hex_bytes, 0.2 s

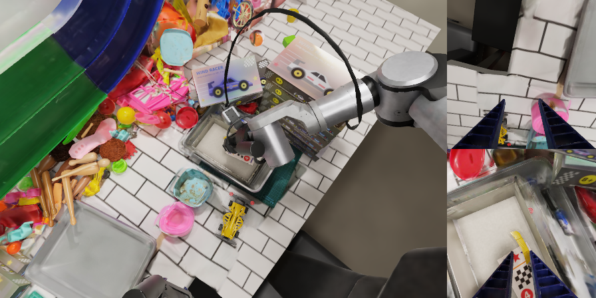R 40 719 299, -29 87 40, 82 1 57, 26. L -121 644 -135, -1 100 -2, -93 -1 37, 51. Camera 771, 1 94 34, 100 -1 0

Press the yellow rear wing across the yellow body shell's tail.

80080B869800800800C17800800800800800800804
